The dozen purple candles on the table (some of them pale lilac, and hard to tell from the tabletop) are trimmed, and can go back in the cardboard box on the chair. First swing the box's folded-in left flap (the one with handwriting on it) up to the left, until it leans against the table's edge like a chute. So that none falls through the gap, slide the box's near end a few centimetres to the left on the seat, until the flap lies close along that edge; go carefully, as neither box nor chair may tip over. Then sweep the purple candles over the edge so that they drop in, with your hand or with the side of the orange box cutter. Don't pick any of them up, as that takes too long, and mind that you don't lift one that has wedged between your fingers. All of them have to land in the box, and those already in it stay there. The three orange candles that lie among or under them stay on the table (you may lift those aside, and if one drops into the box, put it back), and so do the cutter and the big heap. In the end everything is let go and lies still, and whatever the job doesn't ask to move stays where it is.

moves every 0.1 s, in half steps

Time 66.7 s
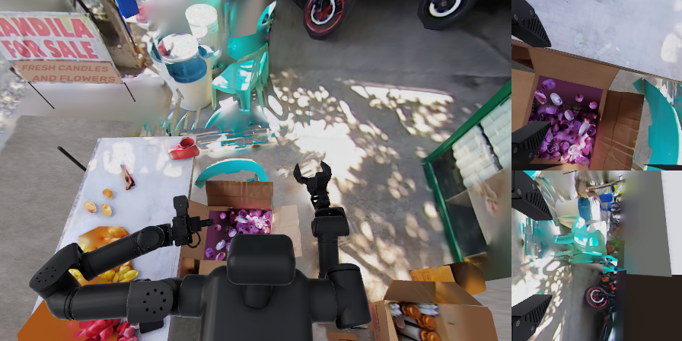C559 R557752415490524597599500511108e562751267 L430766342495595530599500516108e360688275

hold
hold
hold
hold
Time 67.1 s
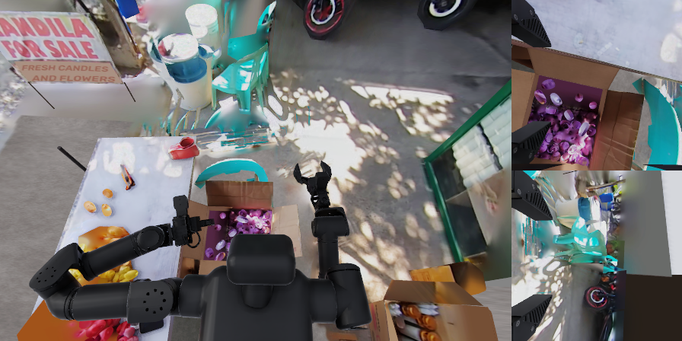C559 R557752415490524597599500511108e562751267 L430766342495595530599500516108e360688275

hold
hold
hold
hold
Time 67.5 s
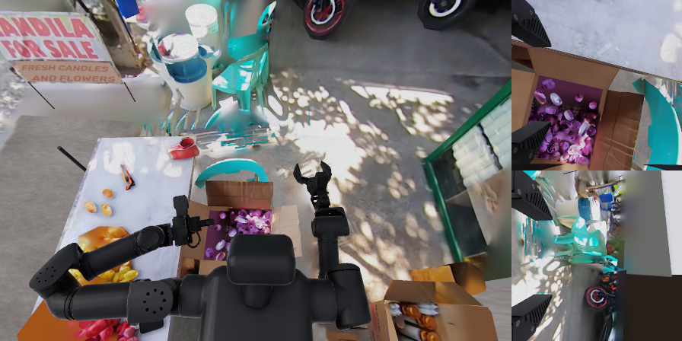C559 R557752415490524597599500511108e562751267 L430766342495595530599500516108e360688275

done
